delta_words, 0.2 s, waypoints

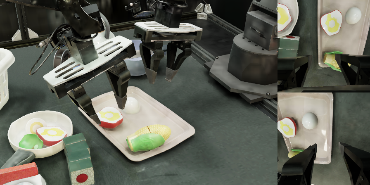R 44 371 653, -19 97 -12, 78 22 58, 39. L -54 365 525, 23 97 13, 77 -26 58, 43. Camera 446, 0 53 85, 100 0 0

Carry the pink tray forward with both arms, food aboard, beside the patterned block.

R right 8 down 38 near 4 cw 1 tipright 1 close 1 L left 4 down 47 away 7 tipleft 1 close 1
